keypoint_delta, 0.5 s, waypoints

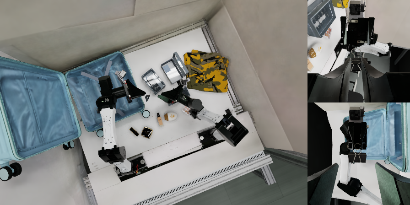R 49 831 109, -88 -18 45, -23 97 -7, 73. L -64 807 116, 92 25 31, 24 -97 8, 19. Camera 1061, 0 100 8, 100 0 0

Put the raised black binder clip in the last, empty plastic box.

R452484504498502502498510495 L500500500496515499504485501
